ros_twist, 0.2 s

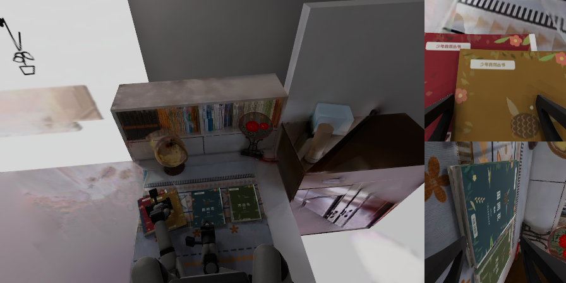R 380 3 73, 89 3 -46, 46 0 89, 61. L 545 268 45, 66 16 -73, 29 -96 5, 90. Camera -113 -13 1204, 70 -4 -71, -8 -100 -3

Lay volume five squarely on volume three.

right_twist: {linear: {x: -0.010, y: 0.141, z: -0.002}, angular: {x: 0.04, y: -0.12, z: 0.27}}
right_gripper: {position: 0.054}
left_twist: {linear: {x: -0.005, y: 0.004, z: 0.046}, angular: {x: 0.01, y: 0.02, z: 0.00}}
left_gripper: {position: 0.089}
